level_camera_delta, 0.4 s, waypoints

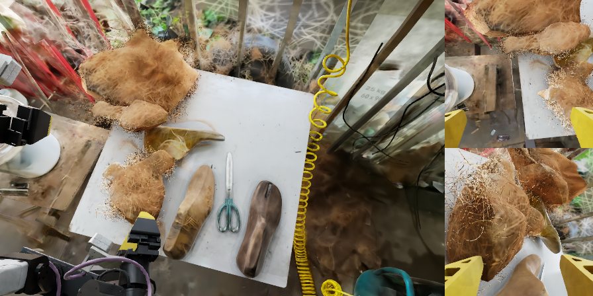R -186 652 82, -11 33 94, 46 -82 35, 68. L -366 454 251, 16 87 46, 95 0 -31, 94. Camera 762, 0 93 38, 100 0 0

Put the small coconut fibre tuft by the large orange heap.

R500521557503498499499 L500500500
